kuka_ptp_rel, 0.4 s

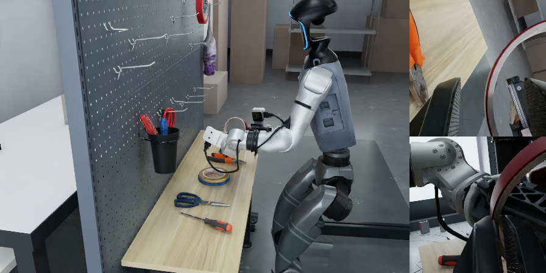R joints -16 -5 6 31 29 -35 77, 217 -6 179, 32 89 32, 95 -30 -11, 4. L joints -39 22 -4 20 -48 62 -45, 281 6 150, 22 -95 -21, -36 -28 89, 32. Camera 45 1294 664, 23 -90 -36, -97 -24 0

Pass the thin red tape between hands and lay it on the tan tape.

R: GRIP(0.0)
L: PTP_REL {A1 0.12, A2 0.13, A3 -0.05, A4 -0.07, A5 0.00, A6 -0.07, A7 -0.08}
L: GRIP(30.6)
